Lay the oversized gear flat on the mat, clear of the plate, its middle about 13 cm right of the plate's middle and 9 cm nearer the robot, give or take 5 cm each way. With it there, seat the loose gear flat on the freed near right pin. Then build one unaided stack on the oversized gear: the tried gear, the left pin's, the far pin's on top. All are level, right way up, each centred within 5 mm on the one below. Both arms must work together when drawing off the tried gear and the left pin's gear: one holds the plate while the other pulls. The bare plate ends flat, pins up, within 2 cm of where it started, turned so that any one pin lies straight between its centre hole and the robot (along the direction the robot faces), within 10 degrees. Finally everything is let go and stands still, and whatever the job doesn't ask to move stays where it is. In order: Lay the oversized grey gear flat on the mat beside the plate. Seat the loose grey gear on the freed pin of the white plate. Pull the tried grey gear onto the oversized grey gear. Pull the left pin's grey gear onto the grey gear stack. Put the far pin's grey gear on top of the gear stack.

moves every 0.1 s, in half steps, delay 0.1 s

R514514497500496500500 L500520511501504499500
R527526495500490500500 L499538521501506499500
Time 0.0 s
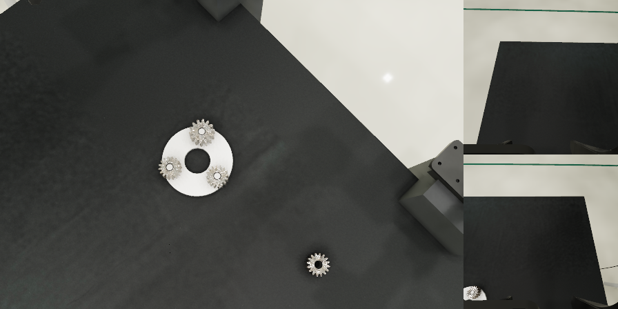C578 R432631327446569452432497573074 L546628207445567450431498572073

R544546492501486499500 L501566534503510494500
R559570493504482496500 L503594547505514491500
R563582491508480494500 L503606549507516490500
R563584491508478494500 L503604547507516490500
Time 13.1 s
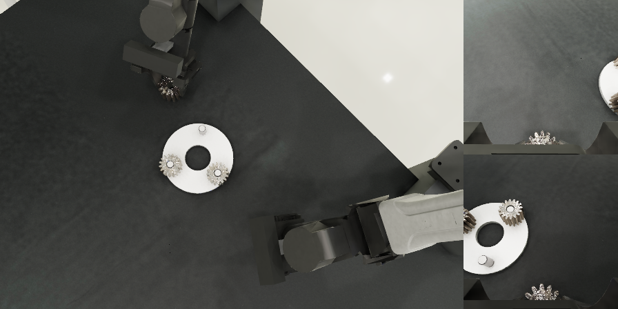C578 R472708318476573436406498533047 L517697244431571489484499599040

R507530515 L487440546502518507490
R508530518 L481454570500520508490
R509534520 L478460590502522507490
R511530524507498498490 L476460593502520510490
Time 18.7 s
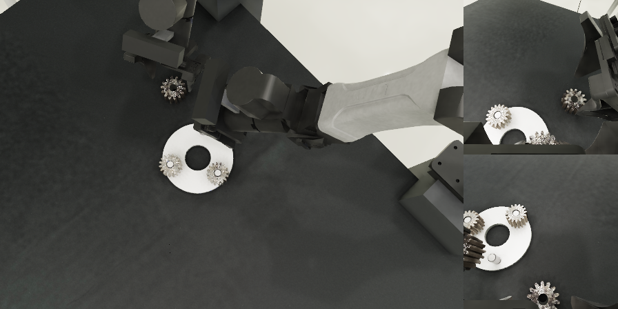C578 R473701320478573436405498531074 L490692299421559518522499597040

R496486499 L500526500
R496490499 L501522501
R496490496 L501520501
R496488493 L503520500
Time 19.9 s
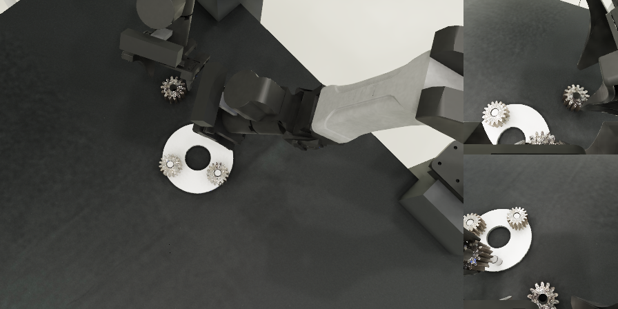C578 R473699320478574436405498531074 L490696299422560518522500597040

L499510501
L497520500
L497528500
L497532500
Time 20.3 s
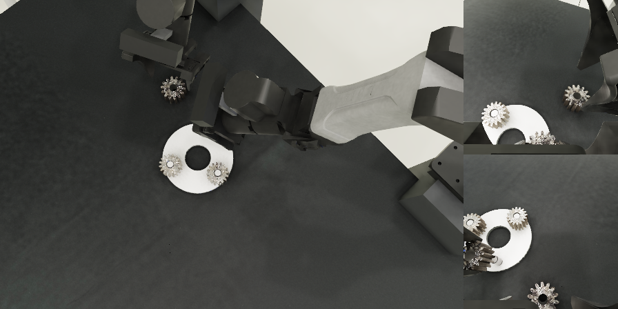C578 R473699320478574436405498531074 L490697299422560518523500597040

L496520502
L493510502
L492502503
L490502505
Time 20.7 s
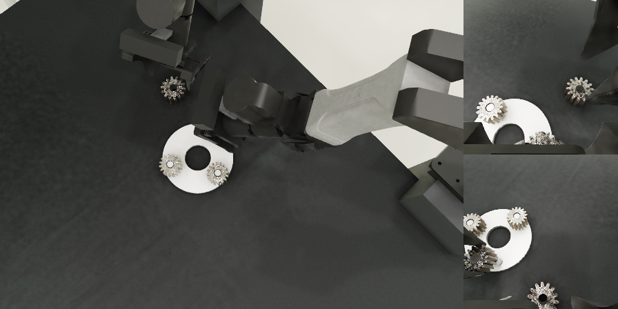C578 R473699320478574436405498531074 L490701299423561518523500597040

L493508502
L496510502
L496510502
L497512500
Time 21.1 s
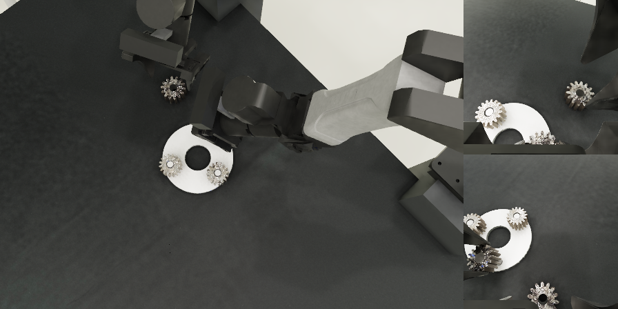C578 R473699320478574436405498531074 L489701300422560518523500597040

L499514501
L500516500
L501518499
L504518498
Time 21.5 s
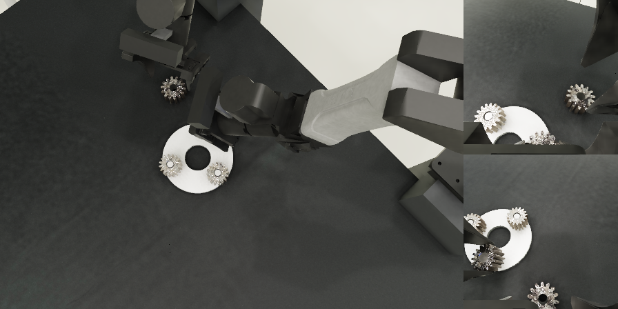C578 R473699320478574436405498531074 L487702300421559518523501597040

L506516500
L506510500
L506510500
L506510500
L506510500
L506508500
L506508500
L506506500
L506506500
L506506500
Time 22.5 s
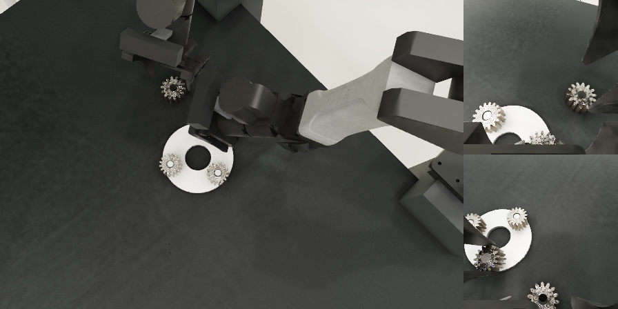C578 R473699320478574436405498531074 L487703300422559518523500597040

L506506500
L506506500
L506506500
L506506500
L506506500
L506506500
L504504498
L504510498498500490490
L504514498497500480490
L504518498497500477490
L507520498495500479490
L507518498495500485490
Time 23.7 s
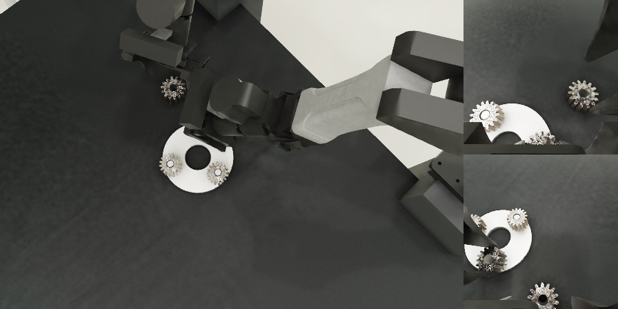C578 R473699320478574436405498531074 L487704300426565518523499597040

L507520498497500486490
L506520497495498487490
L506520497495498487490
L504514496497500492490
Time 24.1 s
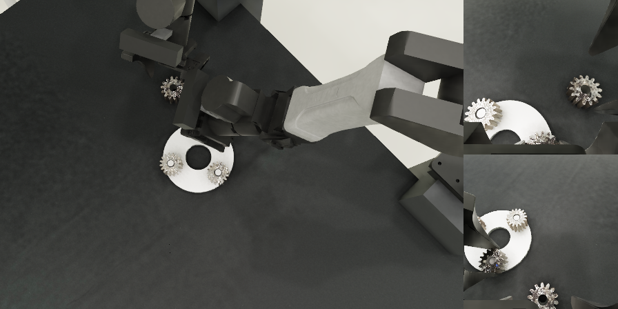C578 R473699320478574436405498531074 L487707300430569517523499597040

L504506496497500494490
L504502496497500497528
L504502496497500497528
L503502494497498497523
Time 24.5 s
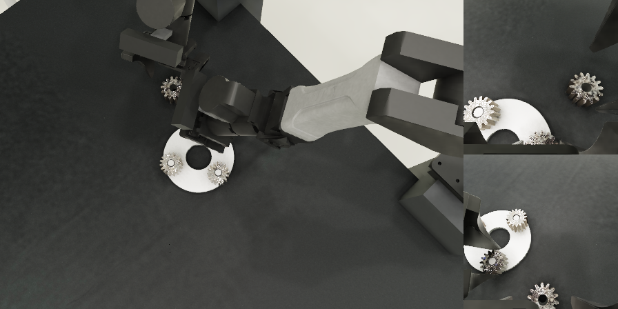C578 R473699320478574436405498531074 L487708301431570518523498597055

L503502494
L503502494
L504504493
L504504493
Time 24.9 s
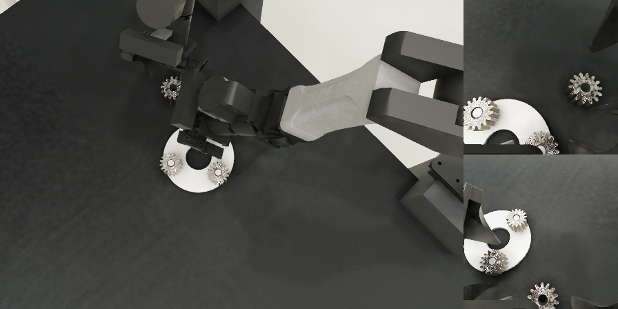C578 R473699320478574436405498531074 L487708301432571518523498597068

L501502496
L500500494
L498500496
L498500496
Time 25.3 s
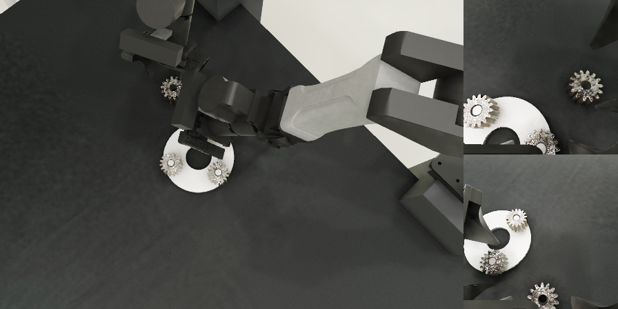C578 R473699320478574436405498531074 L488708301432572518523498597068

hold
hold
hold
hold
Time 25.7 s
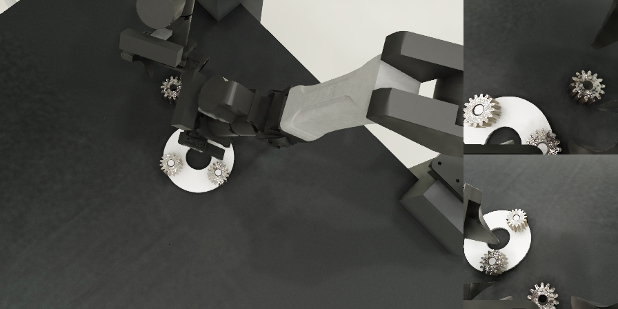C578 R473699320478574436405498531074 L488708300432572517523499597068

L499480501
L496462502
L496432502
L489402503
L486386495500498500500
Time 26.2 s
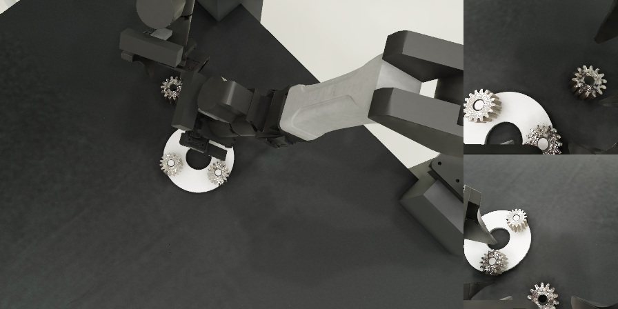C578 R473699320478574436405498531074 L489708300435574515522499597068

L481384485501494496500
L492414468499490480500
R502506507 L499432458501486473500
R505510510 L499438452502482469500
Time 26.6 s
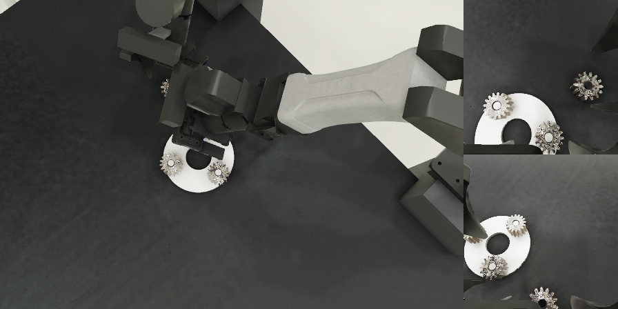C578 R472698318476572434406499533073 L489699297442580511520501598068

R506510511506498500500 L504448452503480465500
R505510510 L520468450502480458500
R503508508 L544500448501482446500
R520508499504494498500 L562530446500482436500
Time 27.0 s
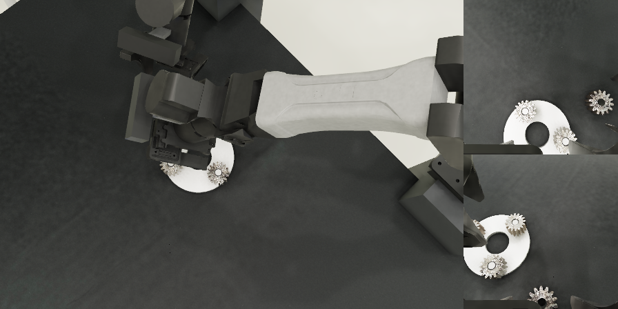C578 R472698319476572435405498533073 L482686289448585505509499600068

R534506491504488498500 L571542446498482432500
R549506480501484499500 L568542452500484442500
R552502475501484499500 L561536459500488453500
R533500476499492499500 L552524475503492467500
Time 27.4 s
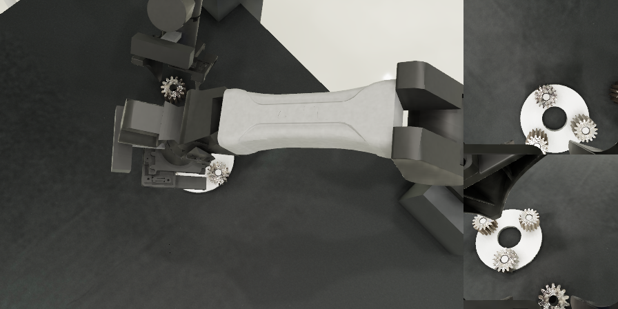C578 R479699318482574435403498524073 L486690280470596499499501600068

R526492470497496500500 L536524482504496479500
R520490467494498500500 L524524489505498489500
R524488463494498500500 L514526491506500494500
R519490468496500499500 L513528493506500494500
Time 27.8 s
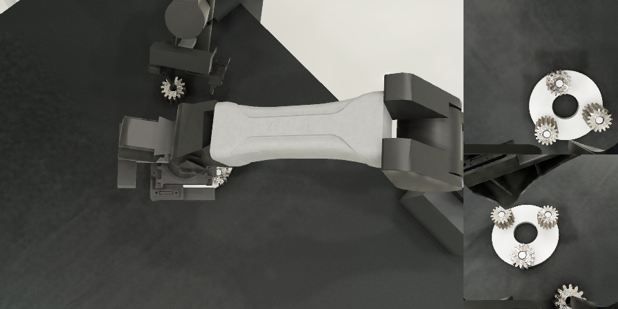C578 R484700317487575435401497516073 L490691276479598498497502600068

R513490469494502497500 L513528495506502494500
R511490471494502497500 L514528500506502494500
R513492474496500499500 L513526504506502494500
R515490473 L513526504506502494500
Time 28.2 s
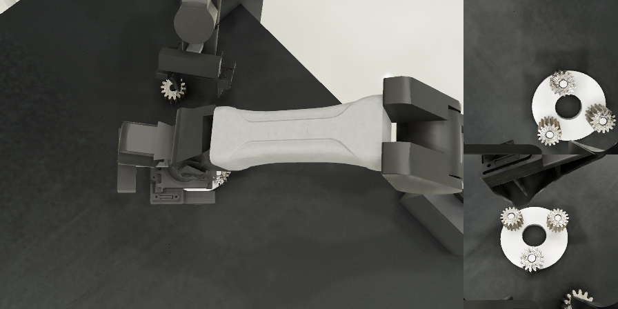C578 R487700315489575434401497513073 L490692275479598497496502600068

R515490470496500499500 L513526504506502494500
R509490473494502497500 L513526504506502494500
R504492479496504499500 L511522503504502496500
R501492482496506499500 L504514501
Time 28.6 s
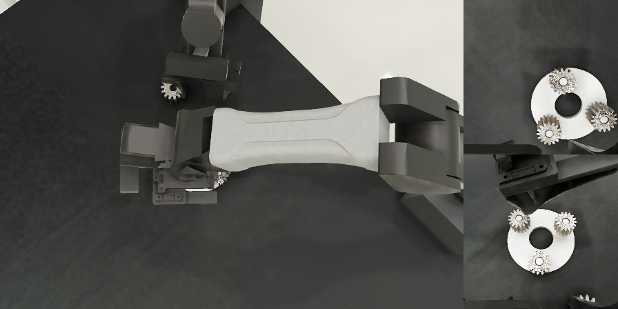C578 R490700313491574434401497510073 L491694275482598498496501600068

R501492482496506499500 L496504502
R501492482496506499500 L490498502
R500492483496506499500 L492496500
R498494484496504499500 L494496500
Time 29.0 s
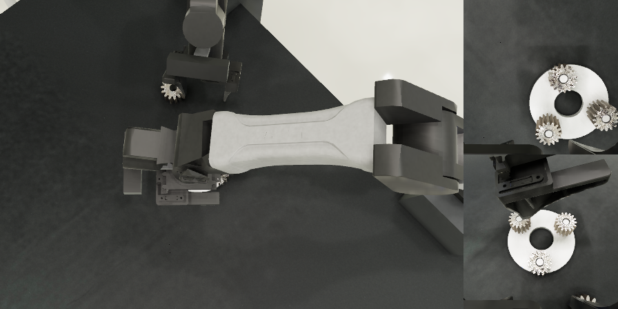C578 R490699313490574434401497511073 L492695275483598500496500600068

R498496490
R500498494
R500496494
R500496494
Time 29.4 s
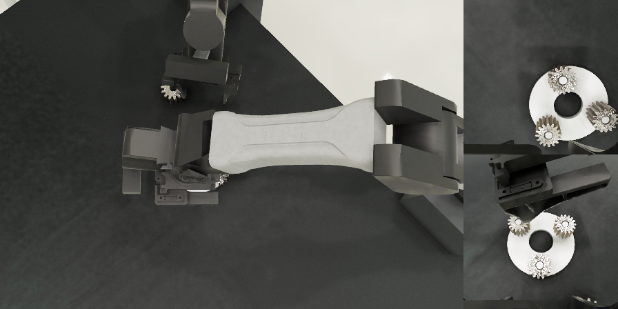C578 R490699312490574434401498513073 L491695275482598500496500600068

R500496494
R500496494
R501496496
R500496497
R500498497
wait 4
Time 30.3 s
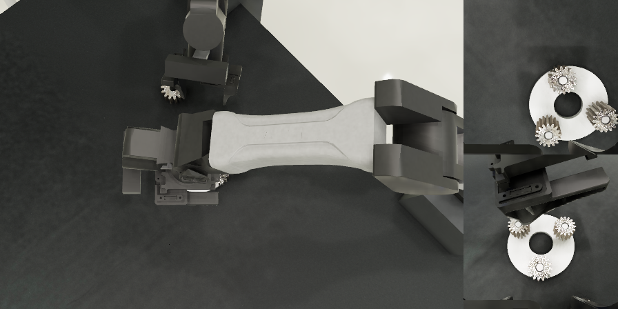C578 R490699311490573433401498513073 L491695275482598500496500600068

hold
R500512492 L486508500
R499522480 L473518499
R498532468 L462532500
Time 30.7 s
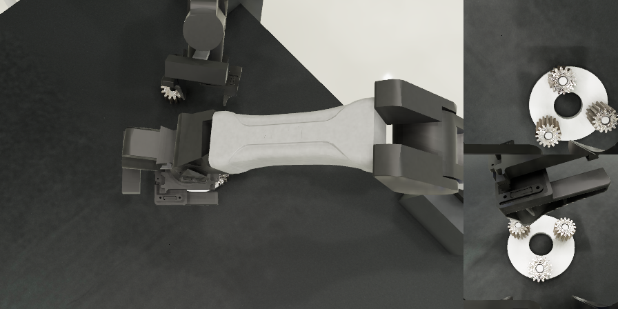C578 R490700310490573433401498513073 L490695275481598500496499600068

R499532458 L466548498
R497524453 L487558496500502494500
R497518456493498499500 L504562496500502492500
R498508468493498499500 L507544496500502494500
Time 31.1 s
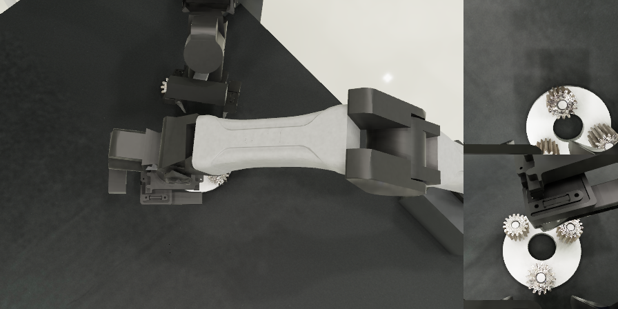C578 R489706306490575435401498513073 L484701276480598500497499600068

R498510473 L503540497
R501514476 L500542497
R499516480 L500542497
R500514483 L508546497
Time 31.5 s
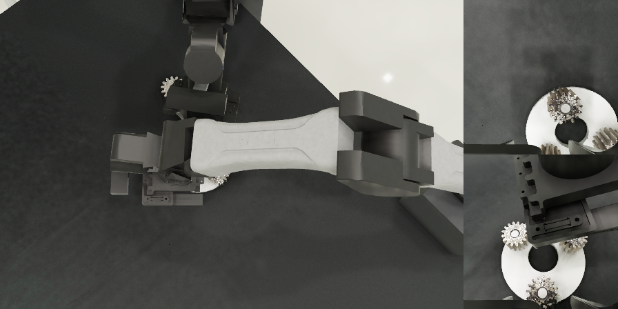C578 R489708302490574433401498513073 L484704276480598500498500600068

R498512484 L511546497
R498514484 L511544497
R498512487 L510538498
R498508493 L510538498
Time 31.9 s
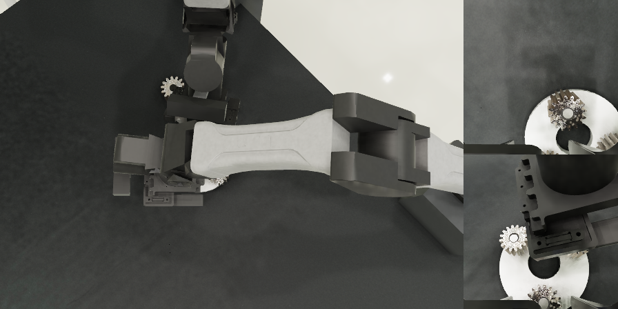C578 R489710299490573433401498513073 L484707276480598500498500600068

R497504497 L511540497
L513542498
R499504501 L514538497
R500504500 L514534497
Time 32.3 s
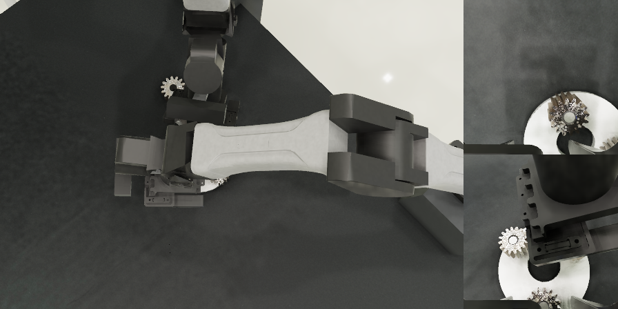C578 R489711298489573432401498513073 L484709276480598500498500600068

L511528497
L510526498
L511526497
L511526497
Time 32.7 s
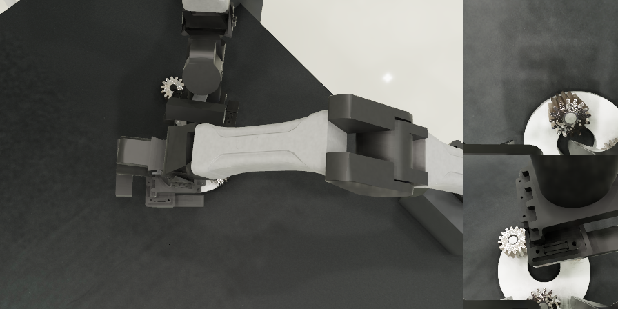C578 R489711298490573432401498512073 L484710276480598500498500600068

L511524497
L508516500
L503506500
hold
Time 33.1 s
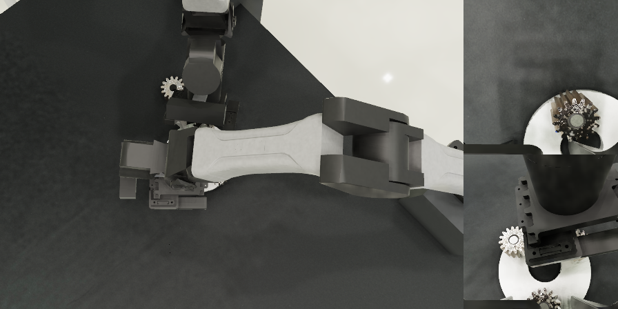C578 R489711298491573432401498512073 L486713275482598500497499600068

hold
R499500501500500500478 L500500500500500500486
R499500501501500501478 L501500501500500500486
R499500501501500501465 L500500500500500500475
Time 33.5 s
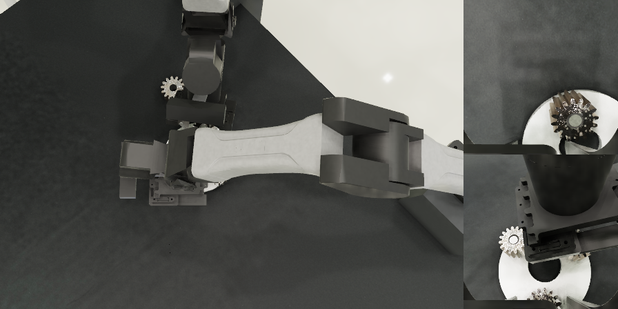C578 R489711298491573432401498512052 L486713275481598501498499600053

R501500501500500500484 L501500499499498499485
R500502503500500500485 L500500497497498500489
R500502503500500500487 L501500501499498499491
R500502503500500500487 L501500501500498500492
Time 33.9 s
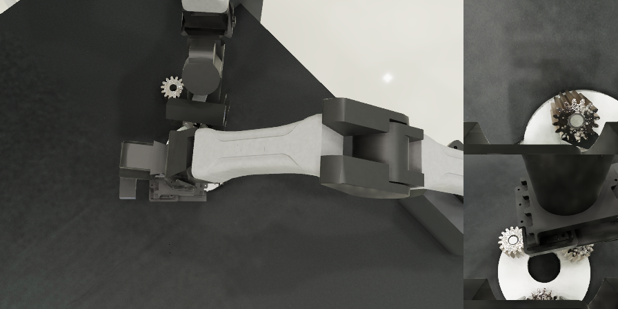C578 R489711298491573432401498512040 L486713275481598501498499600043

R500502503501500501487 L501500501500500500492
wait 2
R500488494
R500474486
R498450487
R498426490
R500402494
R501392501
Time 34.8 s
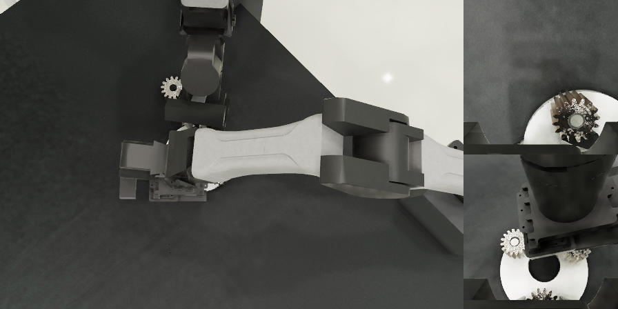C578 R489706298491575434401498512040 L486713275481598501498499600043

R491406524499504499490
R480420544501510499490
R465448566506516497490
R457474586510520498490
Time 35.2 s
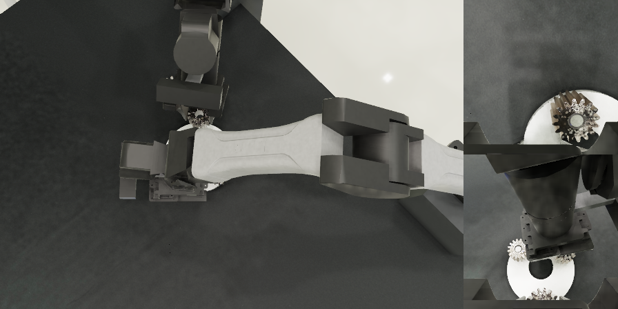C578 R487692300489573433401498514040 L486713275481598501498499600043

R463496586513516498490
R466502589514516497490 L503480500499496499490
R463494583511516497490 L504462501499494499490
R468486566506514497490 L506454500499494499490
